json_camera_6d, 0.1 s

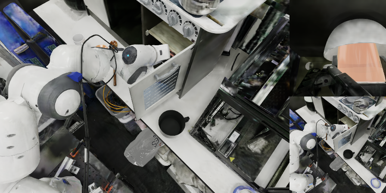R 139 -217 979, 58 -17 79, -67 -65 35, 70. Camera 848, -3 -44 -90
{"arm": {"position": [0.139, -0.217, 0.979], "rotation": [-0.459, 0.736, 0.498, -0.671, -0.654, 0.348], "gripper": 0.070}}

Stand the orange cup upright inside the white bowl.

{"arm": {"position": [0.139, -0.217, 0.979], "rotation": [-0.459, 0.737, 0.496, -0.673, -0.653, 0.347], "gripper": 0.084}}
